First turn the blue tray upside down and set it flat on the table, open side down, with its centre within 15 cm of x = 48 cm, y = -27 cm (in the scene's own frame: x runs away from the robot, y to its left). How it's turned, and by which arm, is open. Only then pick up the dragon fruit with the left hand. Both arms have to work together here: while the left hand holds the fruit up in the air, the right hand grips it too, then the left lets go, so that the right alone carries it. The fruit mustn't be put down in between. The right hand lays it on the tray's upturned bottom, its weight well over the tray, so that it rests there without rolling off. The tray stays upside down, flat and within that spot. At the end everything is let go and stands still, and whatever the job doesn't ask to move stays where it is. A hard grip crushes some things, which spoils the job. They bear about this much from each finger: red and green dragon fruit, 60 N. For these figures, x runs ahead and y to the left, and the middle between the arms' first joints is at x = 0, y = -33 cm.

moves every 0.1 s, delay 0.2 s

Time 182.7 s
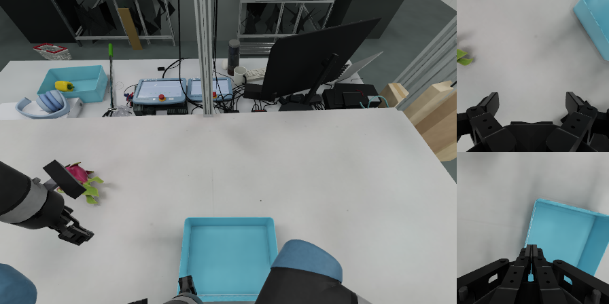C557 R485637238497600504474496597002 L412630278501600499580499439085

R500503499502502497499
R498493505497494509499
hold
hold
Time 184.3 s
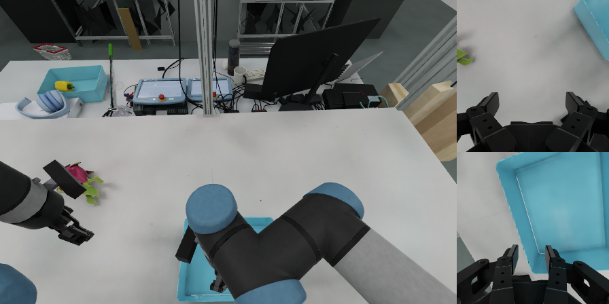C557 R506646258512596474532521592036 L412630278501600499580499439085

R541521539485535484500
R541521539485534484500
R541522539485534484500
R540521538486534485500
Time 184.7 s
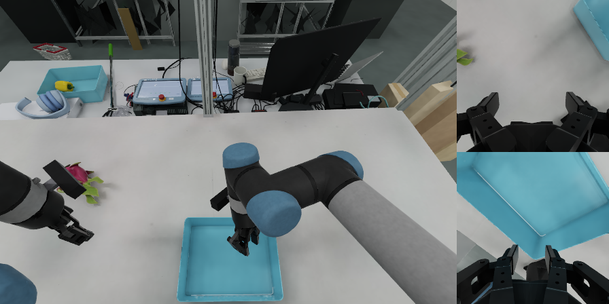C557 R521654272514586451572525565036 L412630278501600499580499439085

R540521538486534485500
R535518533487529487500
R530516529489525488500
R520511520492517492500
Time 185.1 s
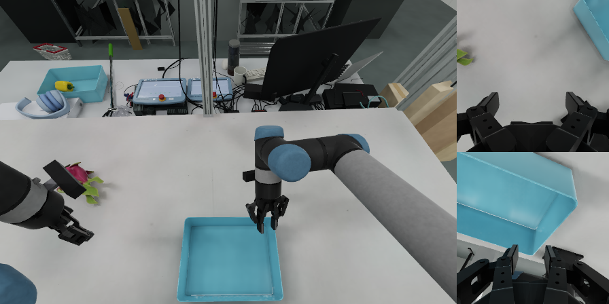C557 R536662285504574432596517524036 L412630278501600499580499439085

R514508514495513494500
R506504507497505498500
R502502503
hold
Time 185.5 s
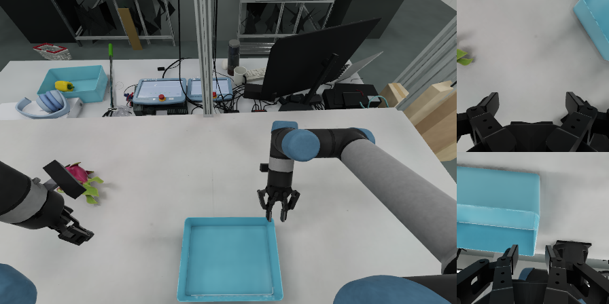C557 R543665292496567426600508502036 L412630278501600499580499439085

hold
hold
R500506497
R500513494
R501528487500501500500
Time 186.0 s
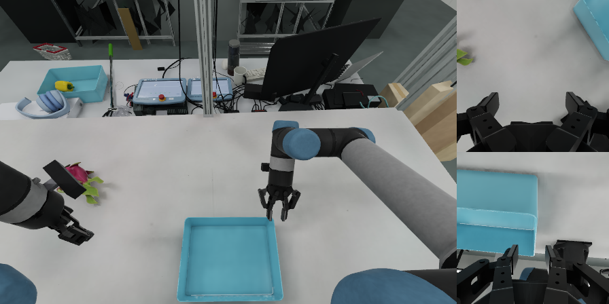C557 R543666293496566425600508501036 L412630278501600499580499439085

R501538482
R501538479
R500531480
R500521484
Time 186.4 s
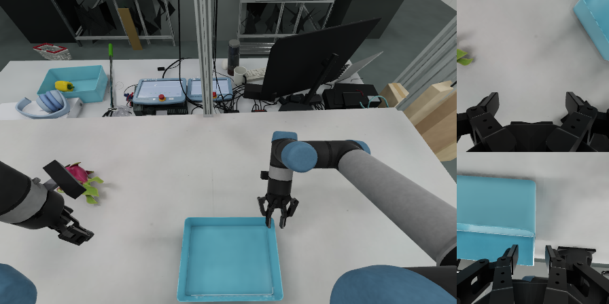C557 R544676288495566425600508501036 L412630278501600499580499439085

R499515488
R499507494
R499503497
hold
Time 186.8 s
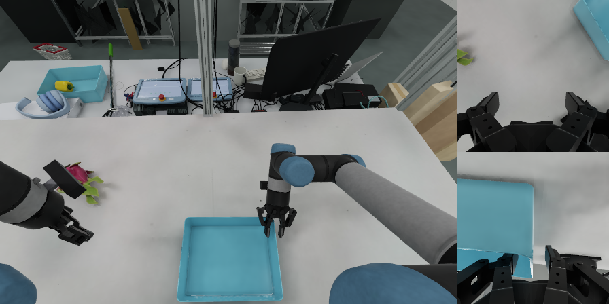C557 R544683283495566425600508501036 L412630278501600499580499439085

hold
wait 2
R500501499500500500464
R500500500500500500464
R500500500500500500466
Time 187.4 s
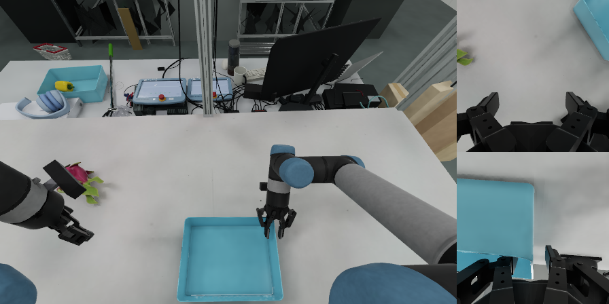C557 R544683283495566425600508501035 L412630278501600499580499439085

R500500500501500500481
hold
R500499500
hold
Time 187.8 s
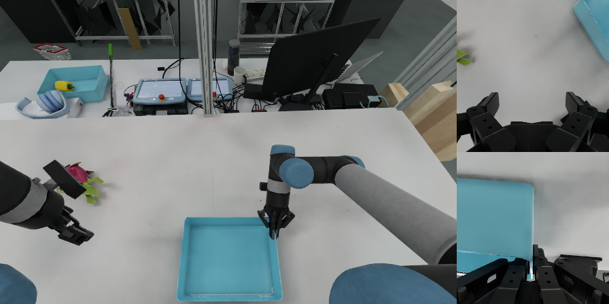C557 R544684283495567425600508501004 L412630278501600499580499439085

hold
hold
hold
hold
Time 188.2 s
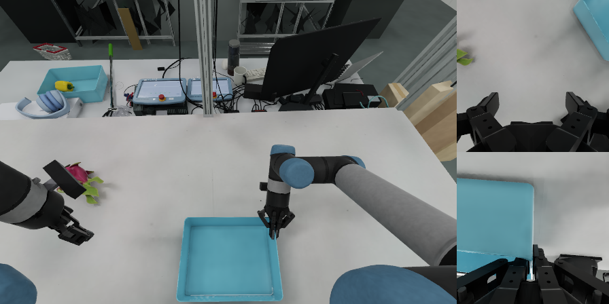C557 R544683282495566425600508501004 L412630278501600499580499439085

R500491500502500500497
R500483499505500500497
R499476500508499500497
R498476500509499500497
R498484501506499500497
R500492500
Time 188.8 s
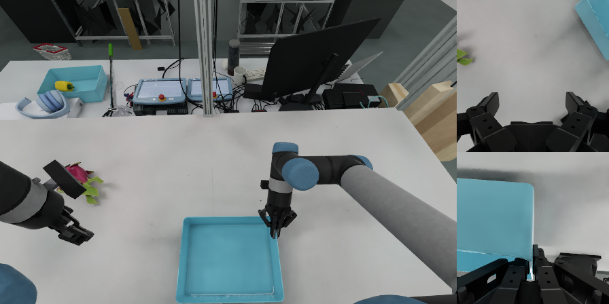C557 R543678282495571430600508501004 L412630278501600499580499439085

hold
hold
R499492502503499500497
R498485503507497500497
R492473510514493501497
